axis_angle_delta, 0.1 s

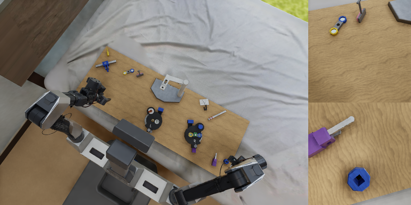R 278 -555 91, 0 -1 -100, 97 -25 0, 50. L 255 308 196, 40 -11 -91, -24 -97 1, 71. Camera 148 -81 1229, 20 11 -97, 49 -87 0

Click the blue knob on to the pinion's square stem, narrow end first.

right position: -0.1 0.1 -0.2; rotation: 0.68 0.43 0.60 0.5; gripper: 5.0
left position: 0.0 0.0 0.0; rotation: -0.86 0.32 -0.40 0.1
